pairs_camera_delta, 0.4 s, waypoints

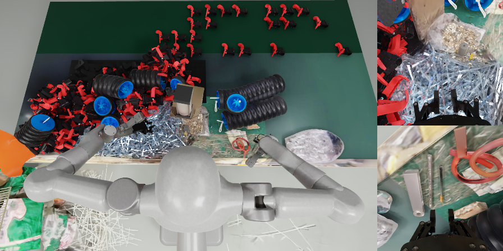R 418 104 1209, 18 5 98, -83 -52 18, 21. L -217 -3 1182, 69 -19 70, 49 83 -26, 19. Camera 1281, -1 -30 -95

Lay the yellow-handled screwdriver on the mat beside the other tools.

R: position x=+0 y=-2 z=-1 rotation rx=+0.1 ry=-0.1 rz=+0.3 grip=+1 | L: position x=+0 y=+0 z=+0 rotation rx=-0.2 ry=+0.0 rz=+0.1 grip=+1
